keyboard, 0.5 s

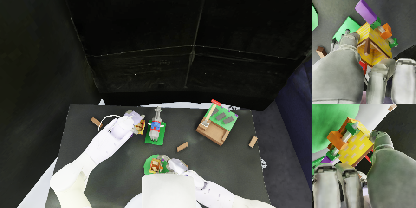R 27 1216 263, -80 60 3, -10 -8 -99, 65, tips -49 -66 199, -48 -144 197, -18 -81 94, 4 -77 91, 19 -89 78. L -96 1157 485, -3 100 4, 24 -3 97, 65, tips -52 65 198, -51 144 197, -19 77 97, 5 76 97, 19 85 80. Camera 1285, 1 88 48, 100 -1 0

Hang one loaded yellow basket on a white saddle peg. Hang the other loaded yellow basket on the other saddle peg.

R> x17 L> d4 f2 w9 k2 q4 l1 x16
